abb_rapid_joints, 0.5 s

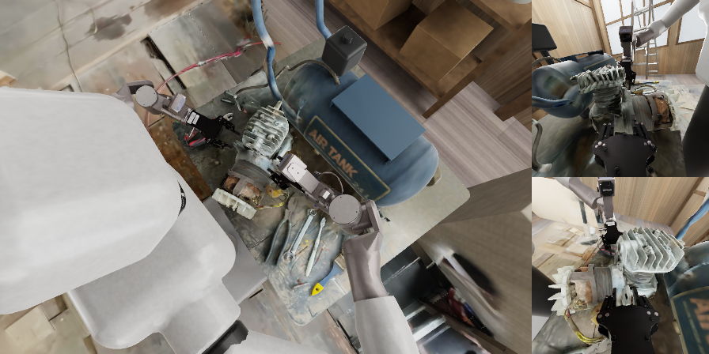R joints 58 55 -87 -110 36 4 38, 301 16 155, -8 84 -53, 97 18 14, 37. L joints 48 48 -8 -112 -27 -29 -48, 254 159 152, 40 -91 -13, -91 -38 -16, 37. Camera 128 -148 896, 17 21 -96, 77 -63 0
T_ROB_R: MoveAbsJ [58.1,55.4,-86.5,-110.0,35.9,3.7,37.9], vmax, fine, tool0;
T_ROB_R: g_MoveTo 36.8;
T_ROB_L: MoveAbsJ [47.6,47.6,-7.9,-112.1,-27.2,-29.3,-47.7], vmax, fine, tool0;
T_ROB_L: g_MoveTo 37.0;

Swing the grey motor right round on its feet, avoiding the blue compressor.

T_ROB_R: MoveAbsJ [54.1,56.5,-87.1,-104.4,37.1,-6.4,39.8], vmax, fine, tool0;
T_ROB_R: g_MoveTo 35.6;
T_ROB_L: MoveAbsJ [43.7,45.9,-3.7,-111.1,-24.1,-27.2,-45.6], vmax, fine, tool0;
T_ROB_L: g_MoveTo 36.1;
